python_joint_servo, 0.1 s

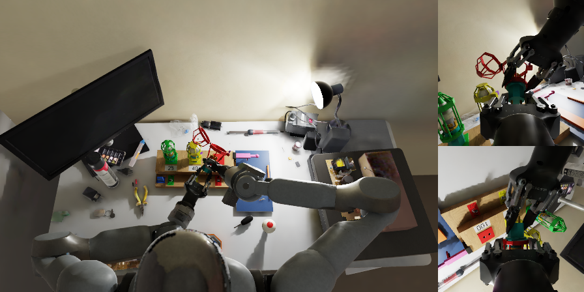R joints 11 40 -77 122 -44 -18 -40, 473 -40 171, 59 42 -69, 12 80 59, 54. L joints 42 -48 54 -112 -29 0 -52, 454 -31 163, 89 -44 -13, -46 -86 -22, 34. Camera -20 -39 1305, 44 -3 -90, -2 -100 2
right.servo_j([0.190, 0.701, -1.336, 2.124, -0.760, -0.318, -0.690])
right.gripper.move(0.054)
left.servo_j([0.739, -0.839, 0.943, -1.957, -0.509, 0.004, -0.900])
left.gripper.move(0.034)

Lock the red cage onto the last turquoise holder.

right.servo_j([0.184, 0.703, -1.341, 2.127, -0.768, -0.327, -0.690])
right.gripper.move(0.073)
left.servo_j([0.738, -0.838, 0.946, -1.960, -0.515, 0.009, -0.899])
left.gripper.move(0.000)
